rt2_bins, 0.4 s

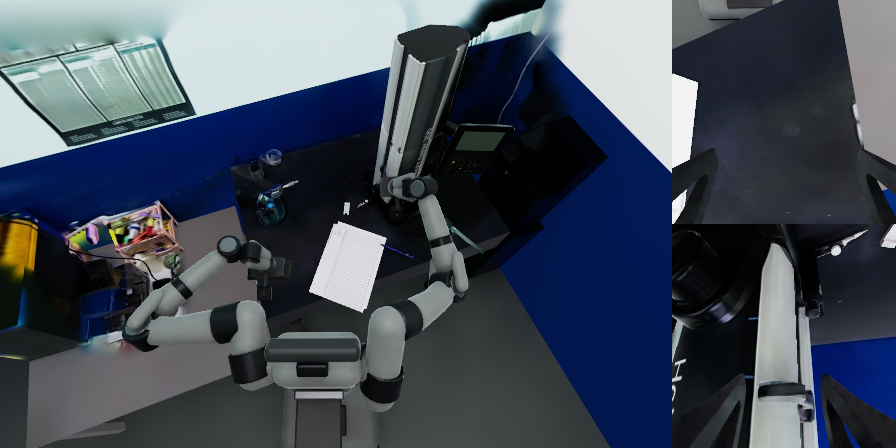R 600 -240 219, 58 3 -81, -4 100 0, 47. L 297 171 135, -2 -2 -100, 2 100 -2, 89. Camera -97 -49 1268, 46 0 -89, -1 -100 -1

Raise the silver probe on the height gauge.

0 127 130 127 128 128 128 123 128 128 128 128 128 128 2
